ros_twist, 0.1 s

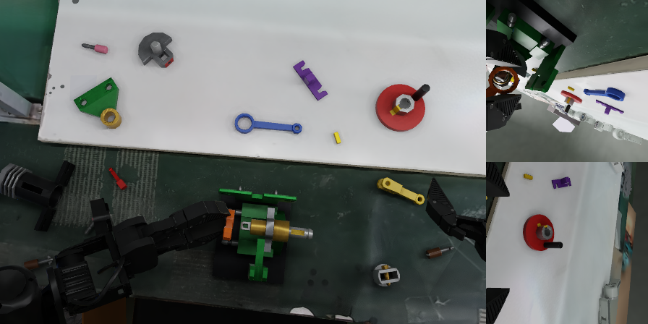R 369 -335 116, 77 23 -60, 29 -96 0, 108. L 257 51 83, 41 -87 -26, 49 -3 87, 37. Camera 203 9 893, 18 2 -98, 9 -100 0

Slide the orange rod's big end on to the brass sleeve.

right_twist: {linear: {x: 0.000, y: 0.000, z: 0.000}, angular: {x: 0.00, y: 0.00, z: 0.00}}
right_gripper: {position: 0.108}
left_twist: {linear: {x: -0.012, y: -0.017, z: -0.009}, angular: {x: -0.09, y: 0.03, z: 0.02}}
left_gripper: {position: 0.000}
